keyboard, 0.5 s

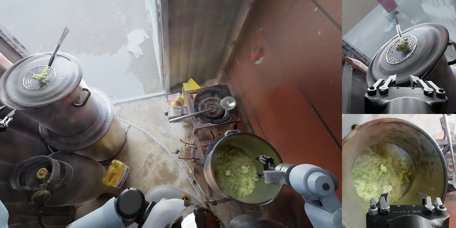R 396 804 131, -2 95 31, -4 -31 95, 61. L -662 610 326, -15 50 85, 79 58 -21, 31. Camera 1155, 0 90 44, 100 0 0

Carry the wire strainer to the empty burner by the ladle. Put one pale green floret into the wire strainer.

R> a19 f80 w3 k9 e14 j1 x1 L> a8 f21 w42 e12 j16 x7
